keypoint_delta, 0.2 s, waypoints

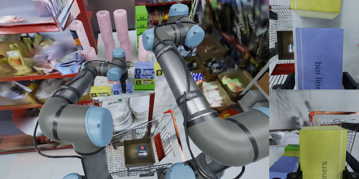R 164 558 618, 0 100 -1, 7 -1 -100, 57. L -102 798 670, 0 100 0, -12 0 99, 78. Camera 830, -2 77 64, 100 3 0

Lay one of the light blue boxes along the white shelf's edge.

R500500500503500461498500540 L500478500499500497498501506
